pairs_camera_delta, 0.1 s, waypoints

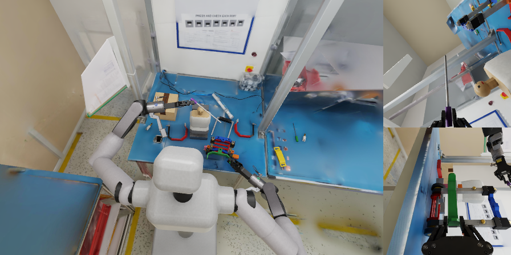R 215 186 1184, -72 -60 36, 2 -53 -85, 23. L 2 -120 1034, 99 -13 -2, 1 -3 100, 13. Camera 1173, 1 -52 -85

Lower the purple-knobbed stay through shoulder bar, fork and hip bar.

R: position x=+1 y=+0 z=+0 rotation rx=-0.6 ry=+0.5 rz=+0.3 grip=-23 | L: position x=+33 y=-1 z=-35 rotation rx=+8.3 ry=+1.4 rz=+4.7 grip=-13
